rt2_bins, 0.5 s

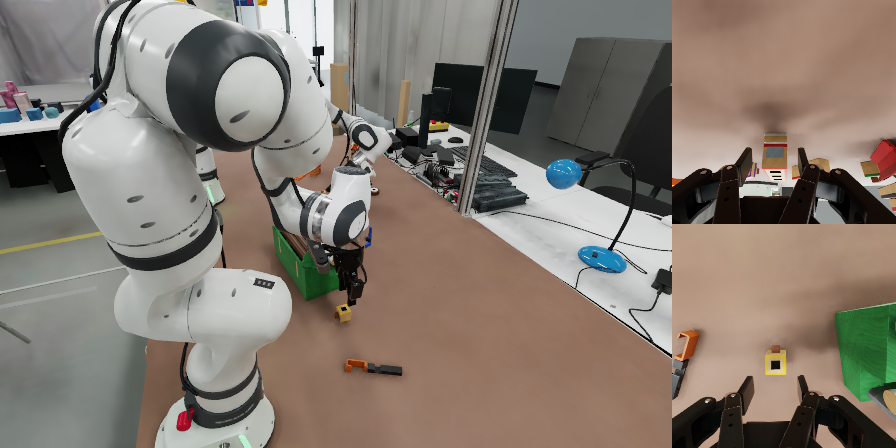R 312 -344 91, 0 1 -100, 2 100 1, 56. L 506 318 42, -70 12 -71, -17 -99 0, 56. Camera 53 -936 716, 30 79 -53, 93 -36 0

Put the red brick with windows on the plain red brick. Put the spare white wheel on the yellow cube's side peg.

0 128 128 128 128 128 128 92 122 129 123 128 128 128 93
